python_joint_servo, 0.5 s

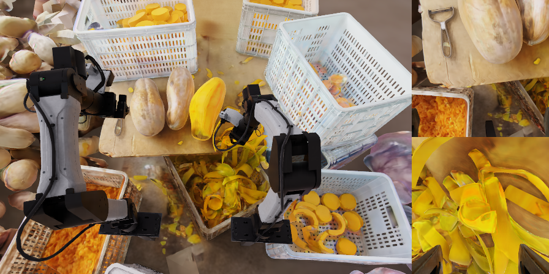R joints 9 98 72 -55 -12 -53, 331 -142 463, 11 23 -97, 89 -46 -1, 61. L joints 13 78 97 -84 7 12, 276 274 672, 44 -2 -90, -1 -100 1, 98. Camera -126 -32 1214, 51 1 -86, 5 -100 1
right.servo_j([0.155, 1.711, 1.254, -0.958, -0.217, -0.921])
right.gripper.move(0.061)
left.servo_j([0.233, 1.357, 1.701, -1.468, 0.124, 0.215])
left.gripper.move(0.098)

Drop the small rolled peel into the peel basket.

right.servo_j([0.147, 1.710, 1.262, -0.954, -0.254, -0.937])
right.gripper.move(0.062)
